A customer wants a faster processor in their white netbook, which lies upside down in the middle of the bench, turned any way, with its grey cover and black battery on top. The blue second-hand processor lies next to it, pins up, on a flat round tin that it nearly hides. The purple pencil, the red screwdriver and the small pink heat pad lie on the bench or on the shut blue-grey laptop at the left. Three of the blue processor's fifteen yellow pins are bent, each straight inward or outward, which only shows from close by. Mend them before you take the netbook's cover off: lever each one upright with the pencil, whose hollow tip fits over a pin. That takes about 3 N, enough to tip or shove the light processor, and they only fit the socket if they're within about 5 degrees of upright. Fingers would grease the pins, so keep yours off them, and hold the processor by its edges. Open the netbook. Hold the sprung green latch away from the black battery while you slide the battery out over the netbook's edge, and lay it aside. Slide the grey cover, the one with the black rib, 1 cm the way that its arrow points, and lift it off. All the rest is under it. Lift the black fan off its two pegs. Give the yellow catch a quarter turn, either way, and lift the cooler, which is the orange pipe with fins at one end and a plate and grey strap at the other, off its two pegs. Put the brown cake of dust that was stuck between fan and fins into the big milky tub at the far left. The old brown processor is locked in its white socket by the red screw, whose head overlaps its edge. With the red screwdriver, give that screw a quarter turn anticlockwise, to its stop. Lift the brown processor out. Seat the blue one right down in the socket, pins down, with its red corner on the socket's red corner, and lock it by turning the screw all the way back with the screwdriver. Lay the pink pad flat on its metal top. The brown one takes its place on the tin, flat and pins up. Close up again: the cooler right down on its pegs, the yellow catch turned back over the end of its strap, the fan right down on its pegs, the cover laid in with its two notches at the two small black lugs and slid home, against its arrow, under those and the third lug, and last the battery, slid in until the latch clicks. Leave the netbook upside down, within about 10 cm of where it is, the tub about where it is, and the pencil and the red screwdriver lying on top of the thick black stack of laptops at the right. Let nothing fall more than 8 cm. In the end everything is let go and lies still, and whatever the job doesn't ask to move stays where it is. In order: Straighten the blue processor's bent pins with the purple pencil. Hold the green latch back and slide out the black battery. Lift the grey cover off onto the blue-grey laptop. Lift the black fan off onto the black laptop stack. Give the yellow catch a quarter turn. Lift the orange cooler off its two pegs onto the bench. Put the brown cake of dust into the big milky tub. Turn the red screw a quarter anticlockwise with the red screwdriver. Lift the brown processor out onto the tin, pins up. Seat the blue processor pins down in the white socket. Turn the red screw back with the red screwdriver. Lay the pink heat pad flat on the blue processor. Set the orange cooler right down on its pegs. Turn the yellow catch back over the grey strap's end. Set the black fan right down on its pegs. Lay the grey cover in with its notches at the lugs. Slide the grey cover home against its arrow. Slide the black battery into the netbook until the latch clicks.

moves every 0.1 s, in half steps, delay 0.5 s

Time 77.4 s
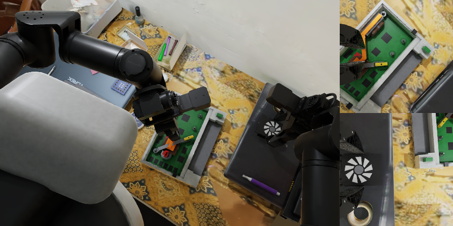C571 R576732314477597512547500588064e562657226 L512729311521598507535499406023e424660344

R495500503
R495500503
R495500503
R495500503
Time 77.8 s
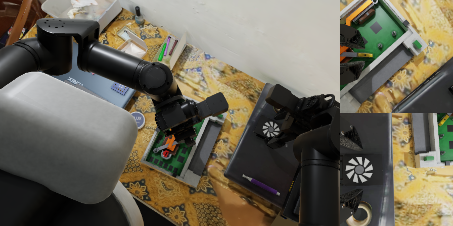C571 R576732314477597512548500588076e562657226 L514733310519598507537499407023e431660342

R497500502
hold
hold
hold
L499514498500504500500
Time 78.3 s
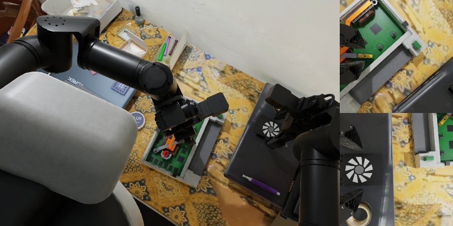C571 R576732314477597512547500588076e562657226 L514733310519598507537499407023e431659342

L501528497
L500534500
L498532497e503496501
L496520498500502500477e503490505
L498508504503502501477
L500502504502516499485
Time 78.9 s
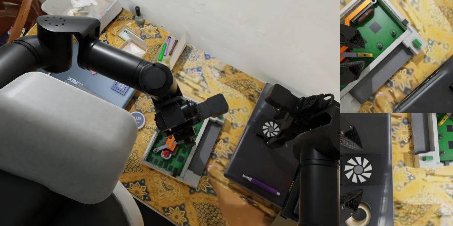C571 R576732314477597512547500588076e561657226 L514735310520598507535499406023e432659342

L501500502500530500493
L501500502500542500493
L501500502503548501493
L501500502503550501493
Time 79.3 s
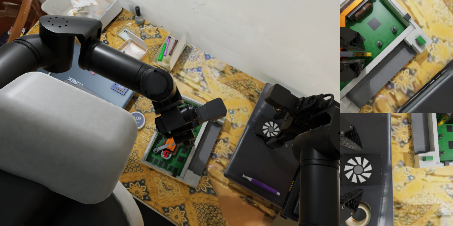C571 R576732314477597512547500588076e561657226 L514739309520598506532499405008e433657343

L501500502500550500493
L501500502500548500493
L501500502503548501493
L500500500503552501493
